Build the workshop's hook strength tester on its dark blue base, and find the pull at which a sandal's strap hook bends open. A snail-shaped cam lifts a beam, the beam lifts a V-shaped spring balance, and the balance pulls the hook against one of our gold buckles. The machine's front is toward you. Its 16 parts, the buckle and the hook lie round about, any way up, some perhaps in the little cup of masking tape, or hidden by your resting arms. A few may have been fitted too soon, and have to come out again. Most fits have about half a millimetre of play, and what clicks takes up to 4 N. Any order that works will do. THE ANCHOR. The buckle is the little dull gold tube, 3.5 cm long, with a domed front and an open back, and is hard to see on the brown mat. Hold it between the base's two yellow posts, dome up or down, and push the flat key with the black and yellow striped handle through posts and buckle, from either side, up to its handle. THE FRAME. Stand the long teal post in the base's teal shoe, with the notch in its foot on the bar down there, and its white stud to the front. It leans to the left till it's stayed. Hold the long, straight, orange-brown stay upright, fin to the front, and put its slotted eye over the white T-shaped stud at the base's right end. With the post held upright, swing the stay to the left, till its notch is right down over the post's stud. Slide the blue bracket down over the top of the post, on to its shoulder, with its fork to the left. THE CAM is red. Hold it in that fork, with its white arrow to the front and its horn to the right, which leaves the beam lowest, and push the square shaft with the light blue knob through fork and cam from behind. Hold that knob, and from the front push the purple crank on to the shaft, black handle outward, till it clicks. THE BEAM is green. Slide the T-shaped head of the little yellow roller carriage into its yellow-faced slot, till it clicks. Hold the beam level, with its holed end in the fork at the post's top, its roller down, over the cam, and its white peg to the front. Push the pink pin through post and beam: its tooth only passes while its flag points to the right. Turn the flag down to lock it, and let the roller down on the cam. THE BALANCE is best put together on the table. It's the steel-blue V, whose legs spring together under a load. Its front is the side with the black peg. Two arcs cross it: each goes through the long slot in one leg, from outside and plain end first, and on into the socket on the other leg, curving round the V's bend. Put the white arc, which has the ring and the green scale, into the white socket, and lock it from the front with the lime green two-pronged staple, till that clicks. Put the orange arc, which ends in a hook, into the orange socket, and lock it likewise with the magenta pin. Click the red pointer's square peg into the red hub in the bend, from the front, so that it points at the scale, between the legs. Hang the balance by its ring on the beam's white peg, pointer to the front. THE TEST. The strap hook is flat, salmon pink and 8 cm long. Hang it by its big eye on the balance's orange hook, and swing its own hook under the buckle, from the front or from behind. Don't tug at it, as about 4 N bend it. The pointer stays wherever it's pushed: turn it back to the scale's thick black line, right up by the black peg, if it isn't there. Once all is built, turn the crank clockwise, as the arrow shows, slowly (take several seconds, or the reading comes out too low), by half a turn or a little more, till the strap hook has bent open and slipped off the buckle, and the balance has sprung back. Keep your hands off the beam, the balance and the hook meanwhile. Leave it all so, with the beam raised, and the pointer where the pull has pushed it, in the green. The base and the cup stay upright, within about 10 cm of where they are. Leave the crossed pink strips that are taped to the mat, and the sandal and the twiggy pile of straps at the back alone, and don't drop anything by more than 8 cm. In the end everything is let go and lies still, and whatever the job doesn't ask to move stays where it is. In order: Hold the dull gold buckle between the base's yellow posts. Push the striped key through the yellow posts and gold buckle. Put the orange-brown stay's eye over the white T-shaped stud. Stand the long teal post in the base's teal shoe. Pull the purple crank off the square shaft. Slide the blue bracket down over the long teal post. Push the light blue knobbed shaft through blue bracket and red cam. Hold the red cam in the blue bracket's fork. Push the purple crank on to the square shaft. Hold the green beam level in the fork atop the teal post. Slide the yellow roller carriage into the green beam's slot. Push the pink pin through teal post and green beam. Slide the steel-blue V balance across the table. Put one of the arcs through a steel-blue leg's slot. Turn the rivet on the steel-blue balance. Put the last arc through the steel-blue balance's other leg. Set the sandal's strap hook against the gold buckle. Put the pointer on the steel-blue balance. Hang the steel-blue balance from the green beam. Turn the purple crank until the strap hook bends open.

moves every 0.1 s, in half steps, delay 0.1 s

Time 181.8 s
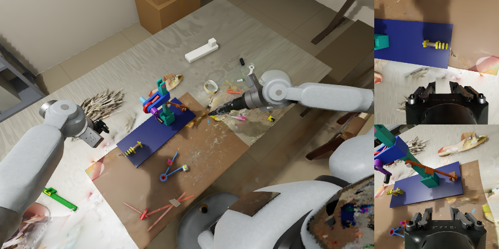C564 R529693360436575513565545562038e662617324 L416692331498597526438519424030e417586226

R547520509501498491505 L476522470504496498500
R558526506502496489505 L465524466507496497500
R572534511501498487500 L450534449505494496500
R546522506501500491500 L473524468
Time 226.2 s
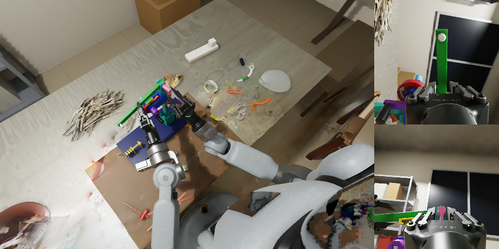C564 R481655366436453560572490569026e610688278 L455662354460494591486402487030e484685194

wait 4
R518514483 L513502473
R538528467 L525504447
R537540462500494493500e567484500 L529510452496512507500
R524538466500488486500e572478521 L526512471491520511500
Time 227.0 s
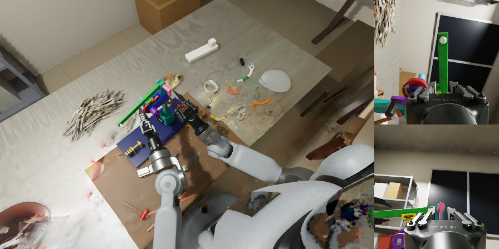C564 R485659363435453560571489569026e614686277 L458664348461495592486402489030e483684188

R511534472501480479500 L515516484487526516500
R501536472500476474500 L519520489488530518500
R501536477501476472500 L514522490491530521500
R501534477503474473500 L515524491493530522500
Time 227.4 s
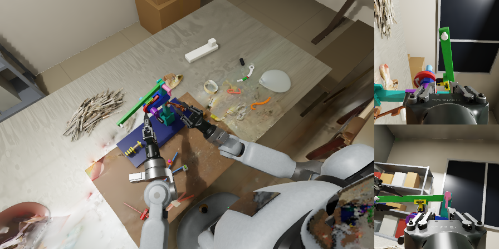C564 R487667358421465550559479578026e628681283 L463668345480499598496400498030e472677179

R499536476504474472494 L513528491496528524500
R500534478504474472494 L511526490500528526500e457470486
R499534476503474473493 L512532489502528527505
R500536478503474473500 L509532487502526527505
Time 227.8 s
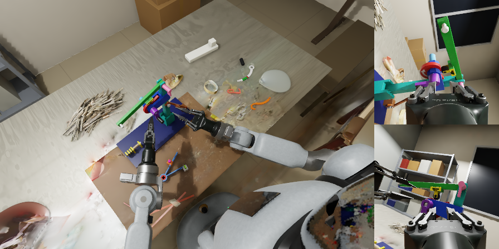C564 R487676353408482534538468587021e638674292 L467672342502499600514401499031e461670175

R498536477503472473500 L510534488503526528505
R498536477505472474500e513476539 L513534487506526528500
R500538478505474474500e506480535 L511538486506524528500
R500542481503476473500 L513540484505522529500
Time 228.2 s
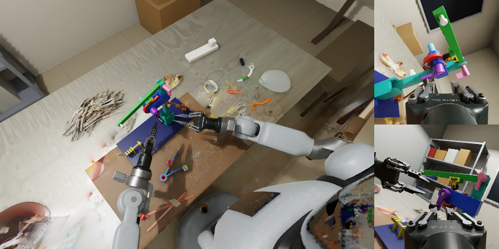C564 R486684348401500514513462591019e642668302 L471678339522497598533406490036e453665175

R500542481503474473500 L514538483507522530500
R500544478503472473500 L515536481508522529500
R500544481505474474500 L513538480508522529500
R499544480505474474500 L513538480508522531500
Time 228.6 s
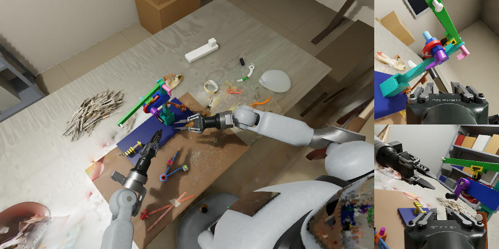C564 R486693343402519495488460591019e640665310 L475685336538498592550416478036e448662178

R498546477503474473500 L513540480508520531500e489496514
R499546480503474473500 L514538478508520531500e492498512
R500546478502472475500 L515538476509520530500
R498548477502472475500 L514536478509520530500
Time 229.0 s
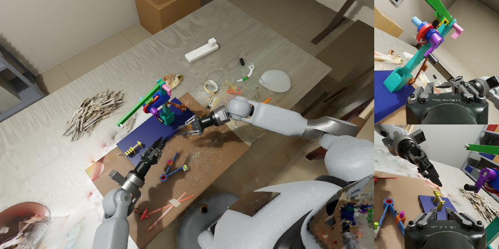C564 R486703338410537477463463585019e635663319 L479692331552503585563431464036e445660180

R497548479502474475500e445506534 L513540475507520530500
R496548476502472475500e440508530 L516538475508520531500
R496548476499472476500 L517538473508520531500
R497548479500474474500 L518540471507522530500
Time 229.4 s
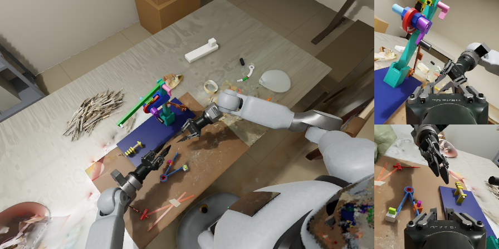C564 R487713332425553460440471575019e624664326 L482700325563512577571450450036e441658183

R497550479500474474500 L518540471507522530500
R496550476499472476500 L518540471507522530500
R497552475499472476500 L521542468507524530500
R499552476499472476500 L520540470507524530500
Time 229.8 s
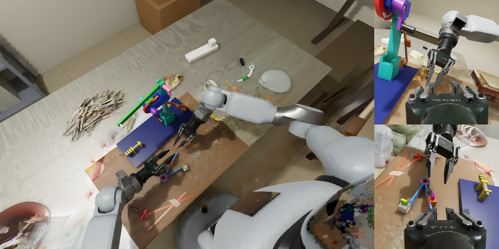C564 R486723327445564447423484561019e609663332 L487709319571523567571469436036e439656185

R499550476497472475500 L520542470505524529500
R498552477497472475500 L521540468504526527500e498502511
R496532488500484486500e440474526 L522536469505524525500e499504509
R497512498500496496500e482472524 L520528477504520519500
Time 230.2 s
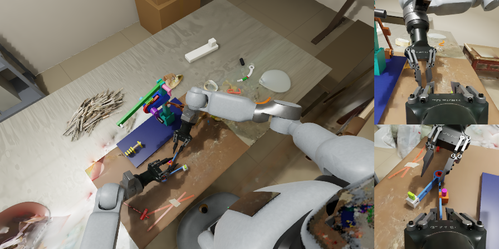C564 R486732321467570437411499546019e592661336 L490718312575537555563485424036e437655187

R509506508 L517522480504518517500
R505504503 L508510491502510508500
L510508492500508507500
Re499478516 L509512489502508508500
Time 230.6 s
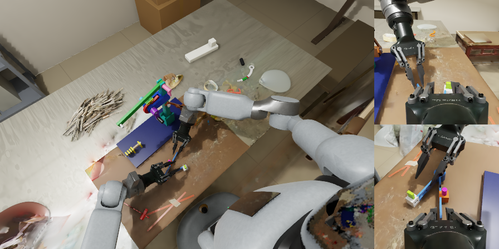C564 R486733322468571437411500545019e590658339 L492723309576544548556493418036e436655189

Re499474521 L512510489502510508500
R507504504 L508510491500508507500
L506506494501506506500
L507506493502506504500
